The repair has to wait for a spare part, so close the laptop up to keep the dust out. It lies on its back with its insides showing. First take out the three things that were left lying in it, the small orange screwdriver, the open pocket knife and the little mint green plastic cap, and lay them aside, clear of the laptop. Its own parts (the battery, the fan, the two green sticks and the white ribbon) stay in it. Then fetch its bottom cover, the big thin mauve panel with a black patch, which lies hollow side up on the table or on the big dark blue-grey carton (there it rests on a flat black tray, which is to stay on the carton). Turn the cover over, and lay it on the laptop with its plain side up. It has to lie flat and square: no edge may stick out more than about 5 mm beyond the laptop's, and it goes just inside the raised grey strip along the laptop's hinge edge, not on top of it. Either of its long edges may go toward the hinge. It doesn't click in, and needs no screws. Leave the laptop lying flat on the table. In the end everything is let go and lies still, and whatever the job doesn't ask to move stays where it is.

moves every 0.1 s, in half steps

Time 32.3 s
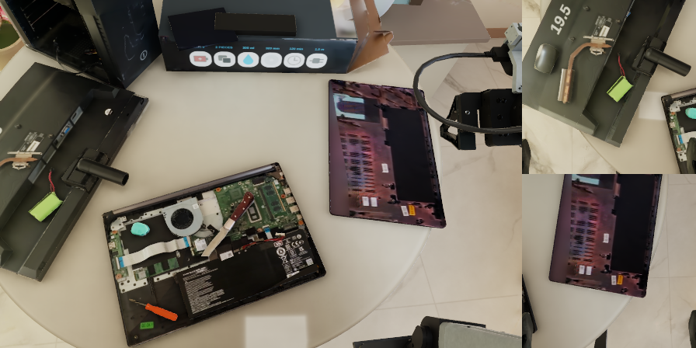C561 R580607329494590544599502510098 L403606309493589546599500515098

R484510499498504500460 L510510502498510502460
R470518497496506501460 L518520501495520505460
R458526497494510501463 L528530503493530507463
R458524497496514501483 L534530502494536509483
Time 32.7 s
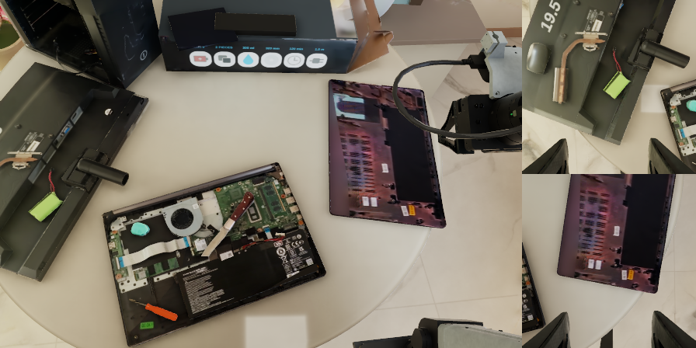C561 R575611328493592539599503511052 L405609309495590543600501509051

R438534497494522501491 L544538501494548511491
R417548496489530502500 L555546501491562515500
R397560495487536502500 L564554503491572517500
R393570498485544504500 L568556506489578516500
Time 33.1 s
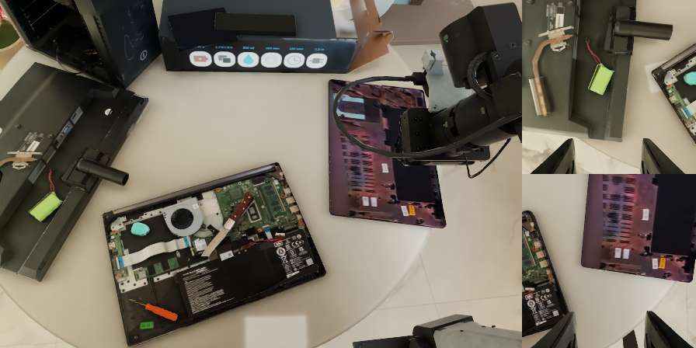C561 R558620325494595531600504505044 L415619309502593536597506477042

R390578502484550501500 L568558506491580517500
R388580503484552501500 L568558506489582516500
R386578505483552503500 L568566506487582518500
R384576503485552504500 L568570507485582518500
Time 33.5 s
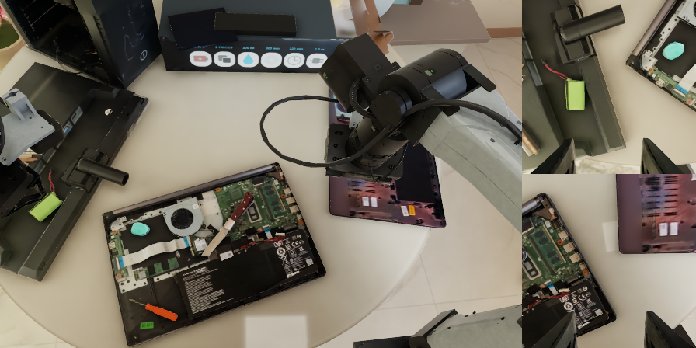C561 R540632323499598520599503490044 L425628310508595529582510444042

R382574502485550504500 L564572507485580518500
R376568501487548506500 L562570505487580518500
R378560503488544508500 L562570505487580518500
R382558500486542508500 L562570503485582518500
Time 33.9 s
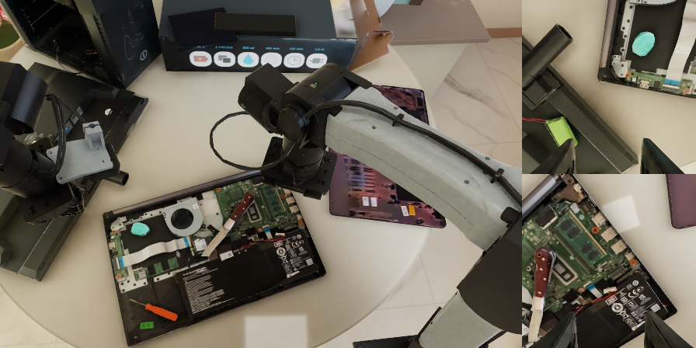C561 R521646322503600509596500471044 L436639311509598517553510416042

R397550499486538508500 L562570503485580518500
R412544495487532506500 L559570500483578517500
R434532495489526504500 L553564497485572516500
R448522493491520503500 L545558498485566514500
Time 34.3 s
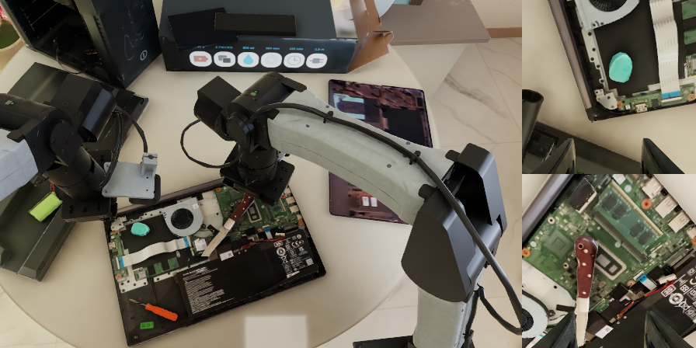C561 R505655322500600502591500458044 L446650312505600507515506401042

R456518495494518501500 L533544496488554512500
R458518495494514501500 L526536492488544510500
R472514495494510499500 L521526494490536509500
R487508496496506497500 L521524494491534507500
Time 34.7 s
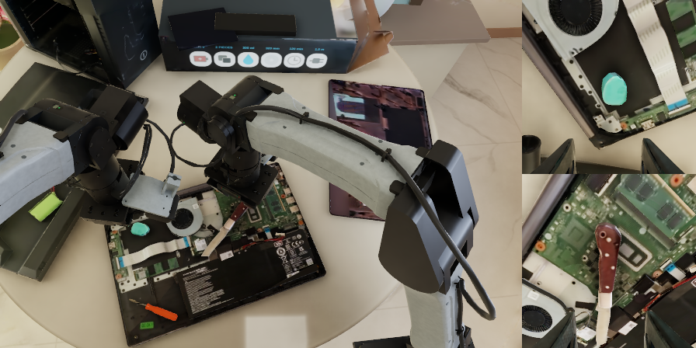C561 R498658322499600499587501451044 L452658313501600502490502401042

R497502495 L515514494491524505500
L509506495493516503500
L503498494496508501500
L503496494496506501500
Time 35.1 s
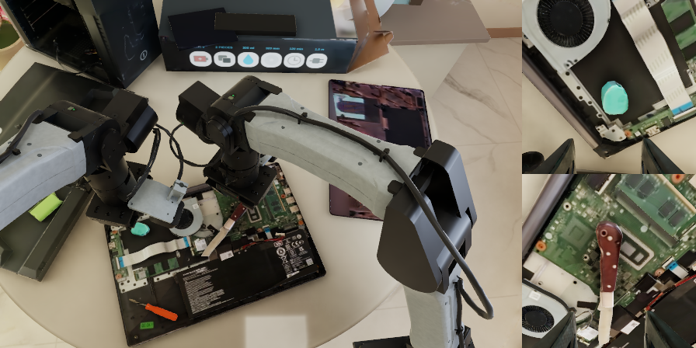C561 R498658322498600499587501450044 L453659313499600500483500401042

L503496492496504501500
R505502497 L503496492496504501500
R507504497 L502498490494504501500
R506502499 L498500489494502501500
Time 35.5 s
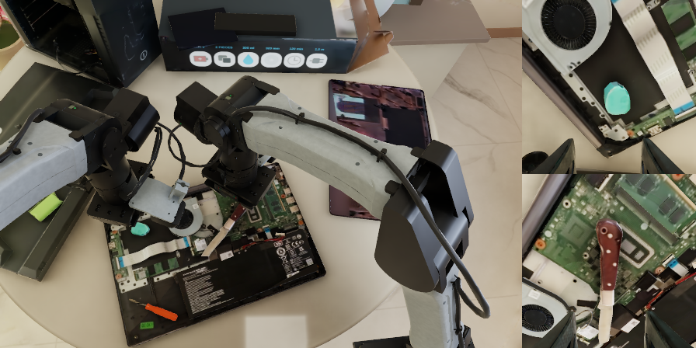C561 R498658321499600498587500450044 L453659313499600501481500402042

R504500501 L498502489494502501500
L499500492
L499500496
hold
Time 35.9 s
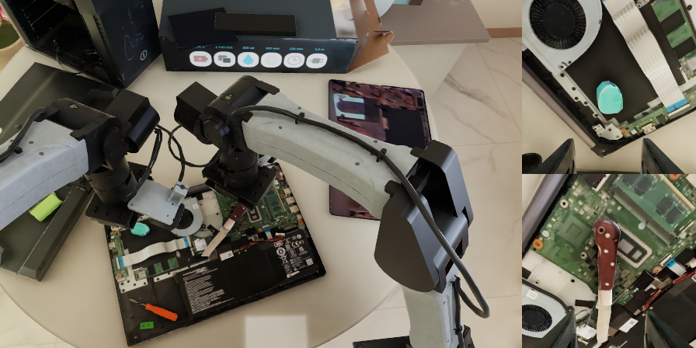C561 R498658321500600498587499450044 L453659312498600498481498402042

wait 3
R500510500 L500510500500494498500
R498520500 L500520500500488498500
R496544497500502500500 L496544499500476500500
R495568495 L492568497500466500500
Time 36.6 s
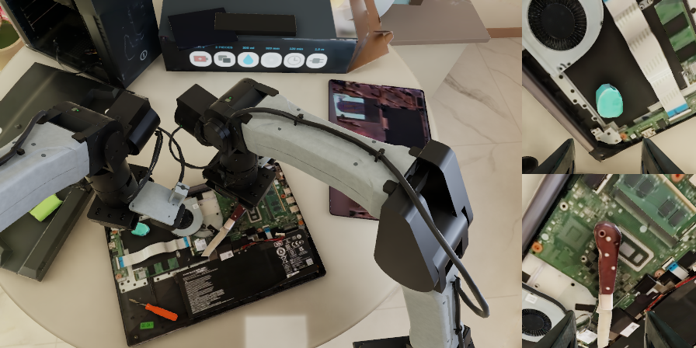C561 R498659321500600499587499450044 L453660312499600498483498402042

R495576495 L494574499500468500500
R490568498 L497566506504474499500
R489554504 L500552512507480497500
R489544504503502507500 L500546512507486497500
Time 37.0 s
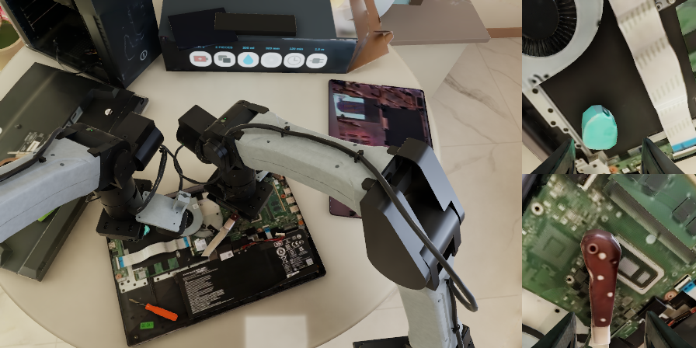C561 R498670320502600497586497450044 L452671310498600496494496400042

R491538503 L500538510504490499500
R496534501 L499534506504492499500
R496526501 L497524504504492499500
R498518500 L498516502502494498500
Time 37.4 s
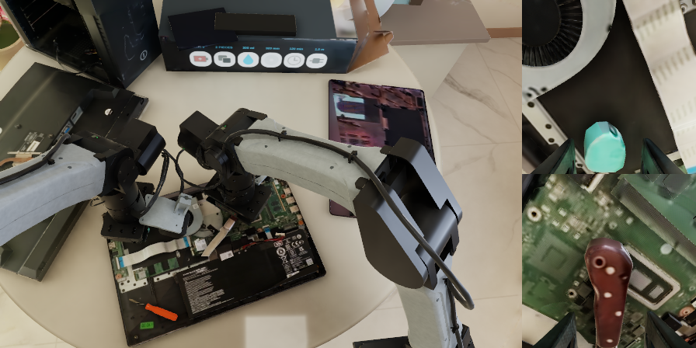C561 R497673321500600498586499449044 L452675311498600497495497400042

R498512498 L498510502502494498500
R501512496 L498510502
R503512496 L496510499
R503512496 L496510499
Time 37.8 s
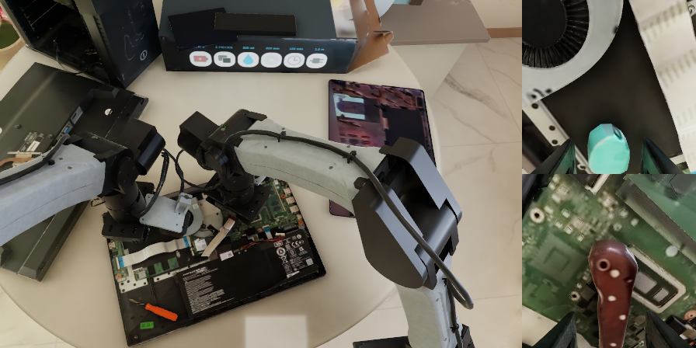C561 R497674321500600499586499449044 L453675311499600498496498400042

R503508496 L496508497
R500504498 L498504500
hold
hold
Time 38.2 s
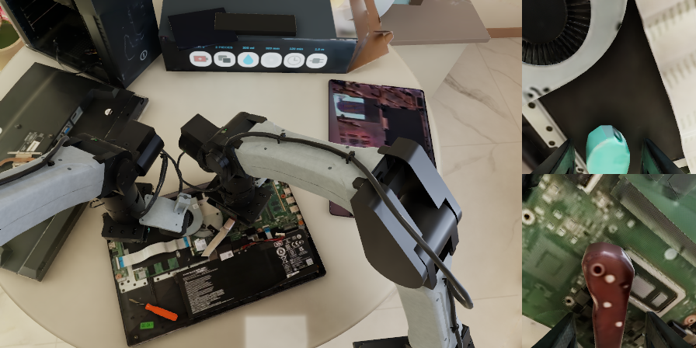C561 R498675321500600498586499449044 L452676311499600498498498400042

hold
hold
hold
R498500498500500500460 L500500498500500500460
R498500498500500500460 L500500498500500500460
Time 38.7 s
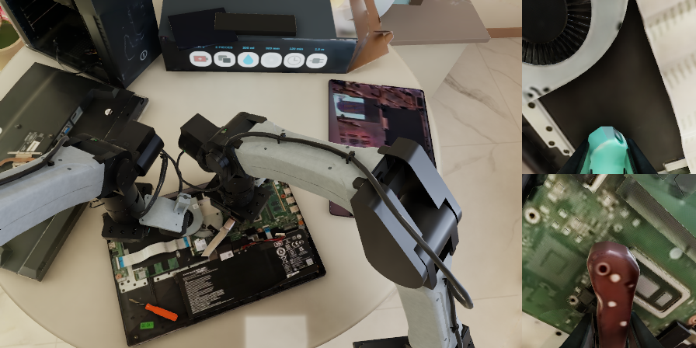C561 R497675321499600499586500449019 L452676311499600498498498400022

R503500496498500498479 L500500498500500500479
R502498498500500500486 L500498500500500500479
R502498498500500500486 L500498500500500500479
R502498498500500498486
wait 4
R502488498 L500488500
R502478498 L500478500
R502444500 L500444500
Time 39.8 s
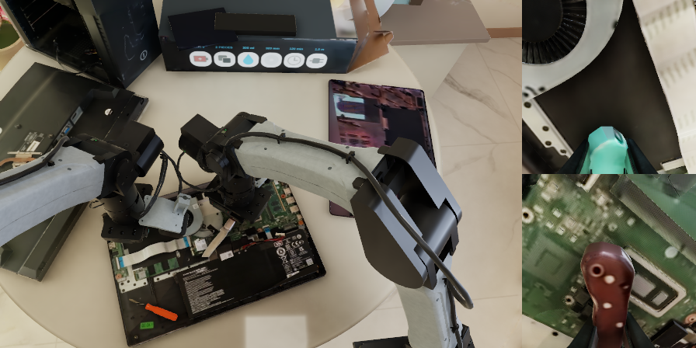C561 R498675320501600497586498449016 L452676311499600497498497400022

R500412502 L500412500
R505388541505516505490 L478392476504490499490
R520384572507532507490 L453386441504478501490
R545418615507554507490 L419424395500464502490
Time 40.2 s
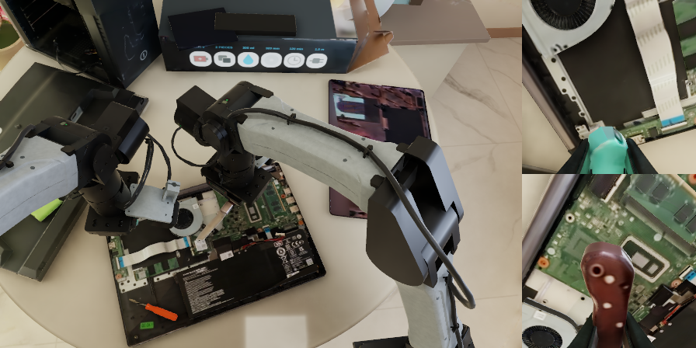C561 R497661327498600500581502442016 L449661308500600501505501400022

R567458645505570507490 L399468367493454503490
R573498656503578507490 L399520365491454503490
R567520655501578504490 L412544384493458503490
R551534639501570504490 L449564432500474502490
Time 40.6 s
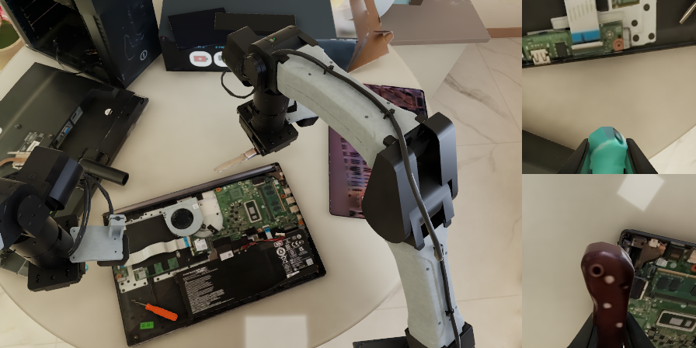C561 R509660352496600503552505415016 L433664286499600496529496404022

R539540626501564504490 L476576476504486501490
R528560576494544499490 L496570510508496499490
R516578537489526494490 L500560522510500500490
R509572508487512492490 L504542527512500500490
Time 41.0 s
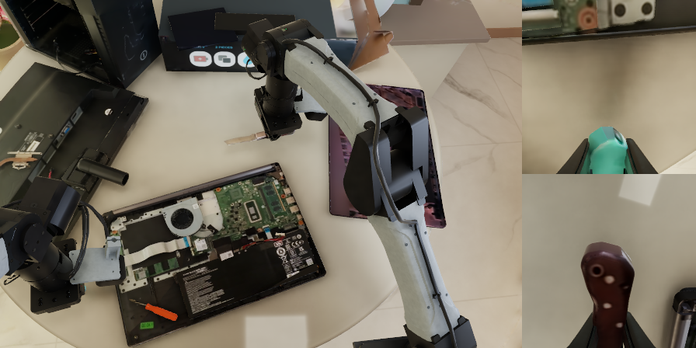C561 R514671365498600500532501405016 L431675282499600493533494406022

R499558504493506495490 L502530525512500500490
R496534510 L502516523510500500490
R494518511 L501506516508502499490
R494512511 L502502513506502501490
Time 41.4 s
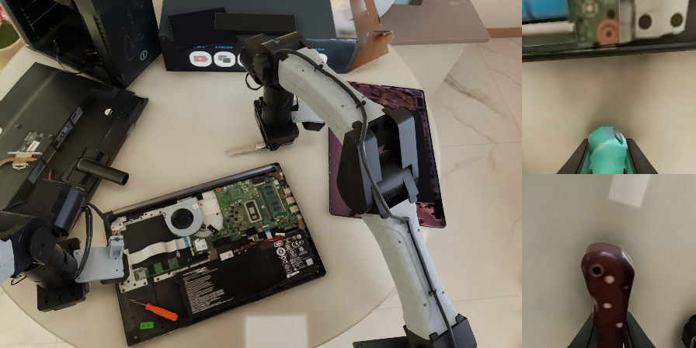C561 R514678364501600496530496405016 L431678284500600497533497406022

R494506511 L501502508
R493496515506500503490 L499502506
R491496515506498503490 L499502504
R491496515508498503490
